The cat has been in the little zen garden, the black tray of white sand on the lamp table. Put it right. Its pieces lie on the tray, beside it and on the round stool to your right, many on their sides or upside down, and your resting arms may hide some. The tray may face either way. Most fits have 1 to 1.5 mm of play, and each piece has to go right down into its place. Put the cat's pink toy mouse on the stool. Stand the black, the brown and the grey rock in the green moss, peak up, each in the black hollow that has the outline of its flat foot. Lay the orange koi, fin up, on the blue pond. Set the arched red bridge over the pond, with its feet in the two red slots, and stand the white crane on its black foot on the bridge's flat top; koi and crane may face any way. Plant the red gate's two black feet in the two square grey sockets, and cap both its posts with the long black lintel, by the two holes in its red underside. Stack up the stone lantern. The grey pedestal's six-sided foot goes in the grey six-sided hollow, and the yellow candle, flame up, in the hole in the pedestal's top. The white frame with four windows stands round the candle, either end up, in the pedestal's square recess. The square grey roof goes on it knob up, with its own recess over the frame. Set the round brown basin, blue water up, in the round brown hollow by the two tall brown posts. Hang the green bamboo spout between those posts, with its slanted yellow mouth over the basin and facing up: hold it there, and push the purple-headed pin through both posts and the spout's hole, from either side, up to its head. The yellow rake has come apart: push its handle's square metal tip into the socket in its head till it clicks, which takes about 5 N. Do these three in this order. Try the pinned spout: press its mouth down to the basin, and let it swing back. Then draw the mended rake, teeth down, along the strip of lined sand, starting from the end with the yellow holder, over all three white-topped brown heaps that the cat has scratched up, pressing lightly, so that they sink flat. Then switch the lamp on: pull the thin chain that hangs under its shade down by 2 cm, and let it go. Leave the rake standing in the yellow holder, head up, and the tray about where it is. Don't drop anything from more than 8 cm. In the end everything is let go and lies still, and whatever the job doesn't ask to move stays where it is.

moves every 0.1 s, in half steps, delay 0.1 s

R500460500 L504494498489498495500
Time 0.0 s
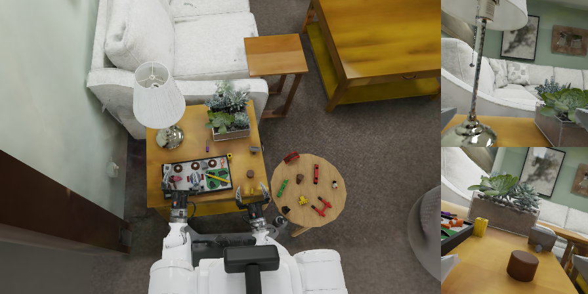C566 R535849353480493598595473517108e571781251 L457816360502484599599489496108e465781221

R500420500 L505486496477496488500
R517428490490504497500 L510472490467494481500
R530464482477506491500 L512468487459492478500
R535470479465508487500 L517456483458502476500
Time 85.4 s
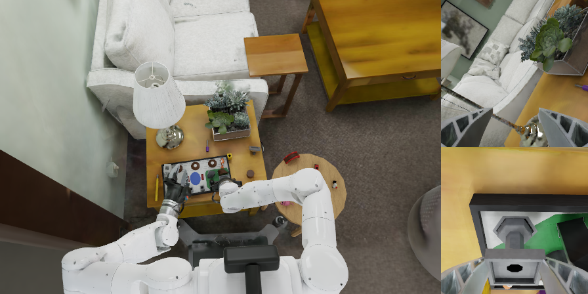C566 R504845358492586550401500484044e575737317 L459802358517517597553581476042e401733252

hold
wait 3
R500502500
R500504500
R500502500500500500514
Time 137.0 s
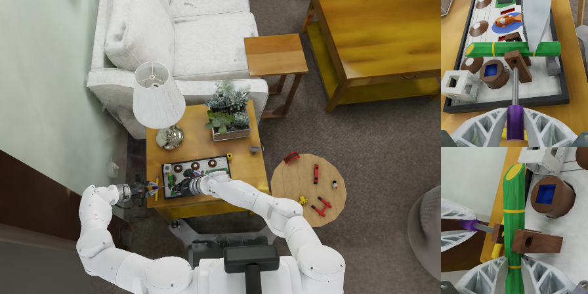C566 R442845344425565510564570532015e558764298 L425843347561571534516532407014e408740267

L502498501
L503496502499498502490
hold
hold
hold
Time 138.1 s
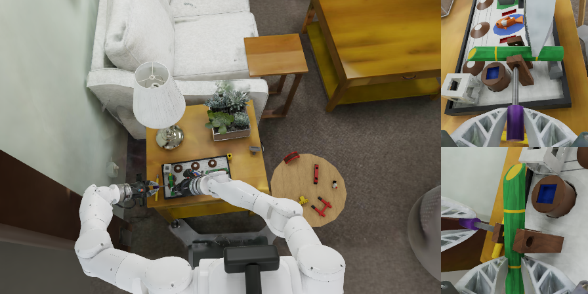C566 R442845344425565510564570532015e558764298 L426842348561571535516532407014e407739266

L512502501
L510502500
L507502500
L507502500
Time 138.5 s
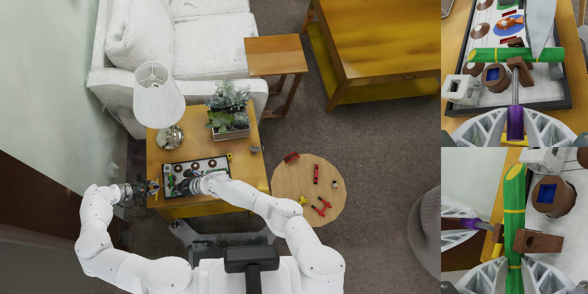C566 R442845344425565510564570532015e558764298 L426842348561571535516532407014e407739266

L507502500
L507502500
L507502500
L507502500
L507502500
L507502500
L507502500
L507502500
L506500499
L506500499
L503502500
L498502499
L494500498
L490500497
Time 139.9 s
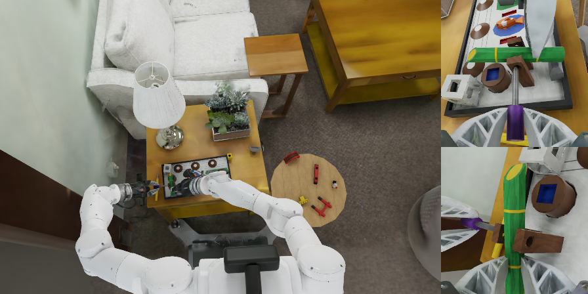C566 R442845344425565510564570532015e558764298 L426843348561571535516532407014e407739267

L490500497
L494500498
hold
hold
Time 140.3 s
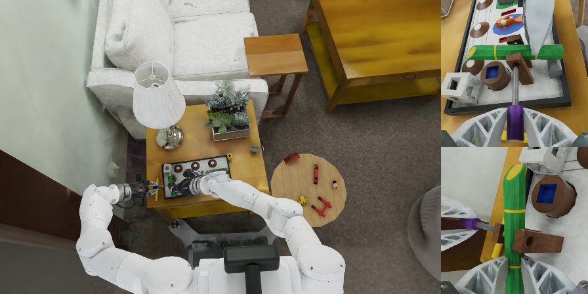C566 R442845344425565510564570532015e558764298 L425843348562571534515532407013e408740267

L496500499
L496500499
L496500499
L496500499
L496500499
L496500499
L497498500
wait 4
R500500500500500497490
L502500501
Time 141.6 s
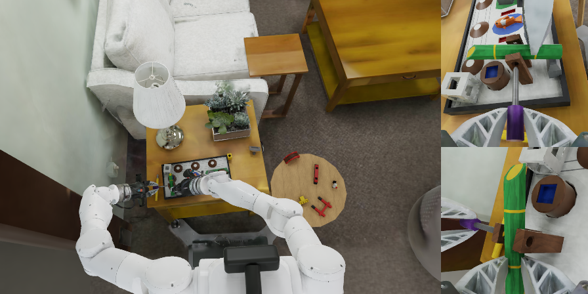C566 R442845344425565510564570532015e558764298 L425843347561571535516532407013e408739267

hold
hold
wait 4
R500498500501500498490 L504500501
L506500502
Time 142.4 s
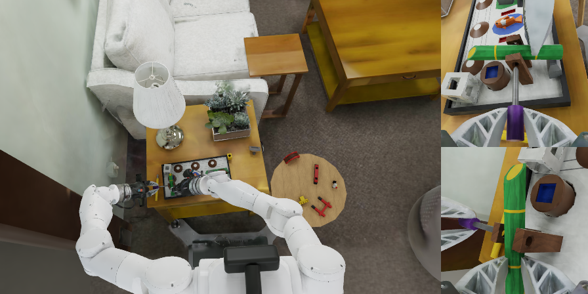C566 R442845343426566509565569532015e558763298 L425843348561571535516532407013e408739267

L507498500
L504498501
L506500499
L504500501
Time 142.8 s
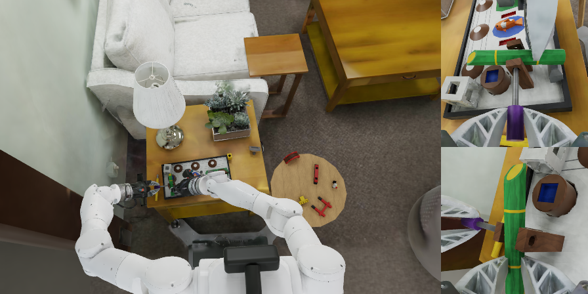C566 R442844343426566510565568532015e558763298 L427842348561571535516532407013e407739266

hold
hold
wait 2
L507500500
L513500502
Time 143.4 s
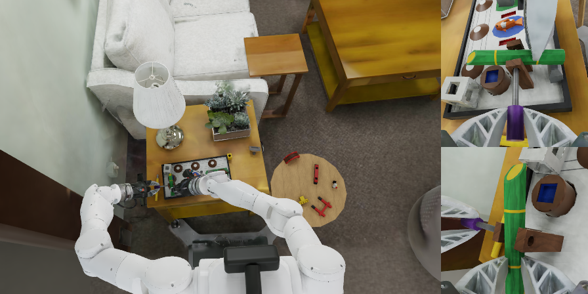C566 R442844343426566510566568532015e558763298 L427842348561571535516532407013e407739266

L518500503
L518502503
L512502501
L512502501
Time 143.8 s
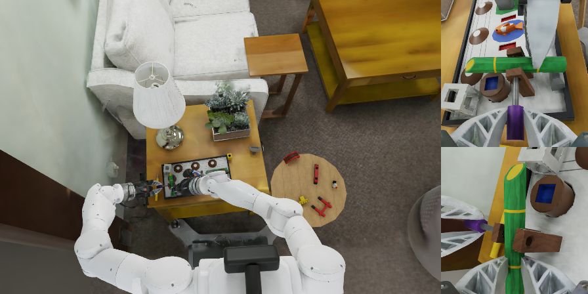C566 R442845344426567510566568532015e558763298 L430842348561571535516532407013e407739266

L512500501
L512500501
L512500501
L510500500
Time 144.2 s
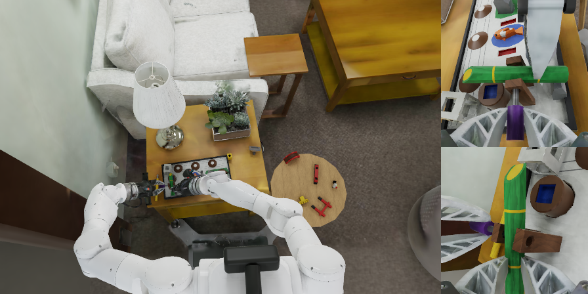C566 R442845344426567510566568532015e558763298 L432843349561571534515532407013e407738266

L504500498
hold
hold
hold
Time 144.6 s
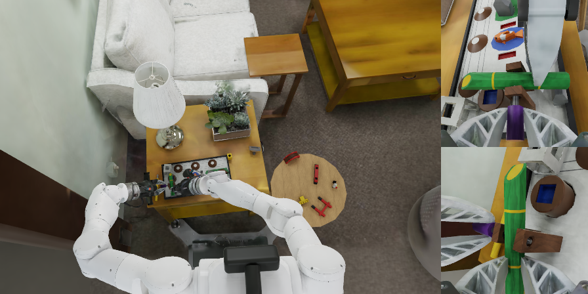C566 R442844344426566510566568532015e558763298 L434842349561571535516532407013e406738265

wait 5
L502502501
L506502502
L510502503
L513500502
L512500501501500498490
L509502502
L506502499
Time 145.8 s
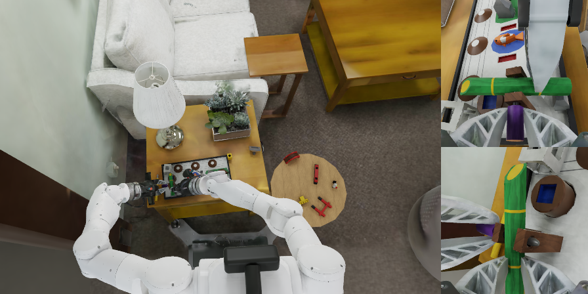C566 R442844343426566510566568532015e558763298 L436843349562571535516532407013e406738265

L504500501
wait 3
L498502499
L494500498
L491500498
